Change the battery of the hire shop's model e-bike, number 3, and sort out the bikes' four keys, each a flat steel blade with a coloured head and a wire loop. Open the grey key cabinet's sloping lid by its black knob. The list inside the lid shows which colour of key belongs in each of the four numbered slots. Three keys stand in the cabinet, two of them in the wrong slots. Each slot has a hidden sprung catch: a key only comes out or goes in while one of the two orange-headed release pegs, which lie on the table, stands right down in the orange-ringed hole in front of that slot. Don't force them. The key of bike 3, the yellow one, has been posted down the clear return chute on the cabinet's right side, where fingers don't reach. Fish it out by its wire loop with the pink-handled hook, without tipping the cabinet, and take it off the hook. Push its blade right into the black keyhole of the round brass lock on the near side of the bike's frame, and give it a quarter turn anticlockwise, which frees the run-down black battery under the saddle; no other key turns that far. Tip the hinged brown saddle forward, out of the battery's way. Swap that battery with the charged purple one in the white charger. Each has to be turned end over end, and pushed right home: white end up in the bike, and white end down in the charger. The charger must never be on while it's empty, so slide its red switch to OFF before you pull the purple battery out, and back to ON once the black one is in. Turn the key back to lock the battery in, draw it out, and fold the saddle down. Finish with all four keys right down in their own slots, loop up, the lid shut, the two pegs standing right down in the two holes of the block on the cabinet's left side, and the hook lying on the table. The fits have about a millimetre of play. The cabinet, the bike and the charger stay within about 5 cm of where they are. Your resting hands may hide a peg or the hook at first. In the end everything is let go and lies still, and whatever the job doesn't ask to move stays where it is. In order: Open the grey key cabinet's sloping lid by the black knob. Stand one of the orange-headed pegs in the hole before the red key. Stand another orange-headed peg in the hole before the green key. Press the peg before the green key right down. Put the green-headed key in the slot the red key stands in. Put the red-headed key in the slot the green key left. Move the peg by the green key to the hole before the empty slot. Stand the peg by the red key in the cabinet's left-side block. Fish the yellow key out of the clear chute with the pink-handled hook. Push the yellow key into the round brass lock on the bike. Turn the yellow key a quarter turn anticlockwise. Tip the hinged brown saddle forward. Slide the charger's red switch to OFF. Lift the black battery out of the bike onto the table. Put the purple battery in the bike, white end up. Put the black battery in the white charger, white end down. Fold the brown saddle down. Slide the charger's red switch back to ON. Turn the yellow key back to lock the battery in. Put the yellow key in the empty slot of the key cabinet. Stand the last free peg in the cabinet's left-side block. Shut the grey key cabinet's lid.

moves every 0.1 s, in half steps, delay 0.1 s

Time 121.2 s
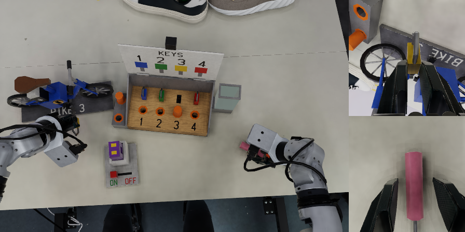C574 R553709286455587520544502590039e570657232 L438689299521586546410536474011e416643238

R512472495 L470508500509508512490
R514468493 L468510500507506510490e497508490
R506470494 L472508501506504508490e496510492
R504476496 L478502503506502506490
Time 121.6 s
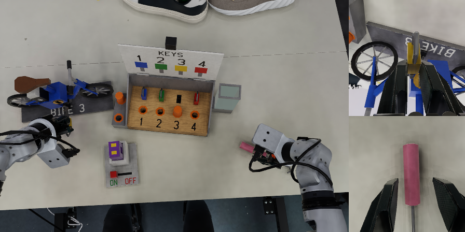C574 R555705285456587520545502589039e570654231 L434691299518585549406530482011e415643236

R504480496 L480500503506502506490
R504480496 L480504501504500506490
R506480496 L478506499504500506490
R504482496 L478506499
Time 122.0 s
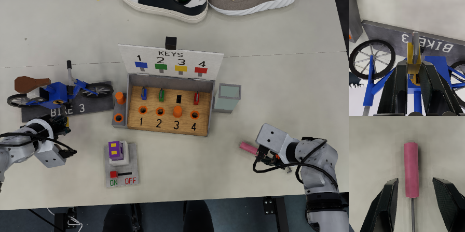C574 R557702284456587521545502590039e571652231 L432691300517584552405528486011e415643235

R504484498 L480506499502500504490
R502490498 L486504499
R500494500 L488504497
L490504495
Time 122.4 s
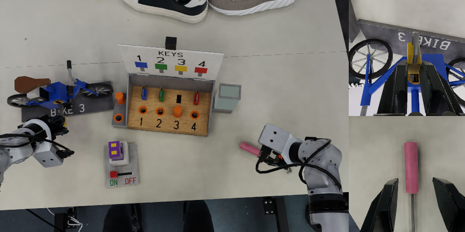C574 R557700284455587521544502590039e571651230 L430691301516583553404527488011e415643235

L490504497
L490504497
L492504498
L496504498
L496502498
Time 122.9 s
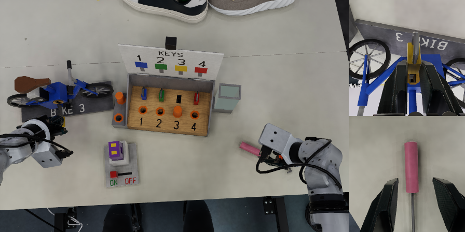C574 R557700284455587520544502590039e571651230 L429691300516583553405527487011e415643235

hold
hold
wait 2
L500496504
L498492508498500498490
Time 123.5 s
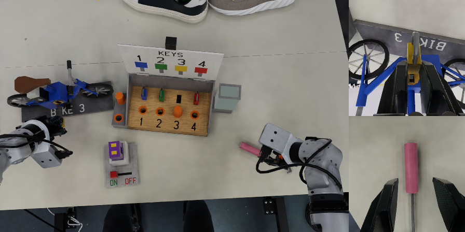C574 R557700284455587521544502590039e571651230 L429691300516584553405526486011e415643235

L498494508
hold
L502502506
L501500512
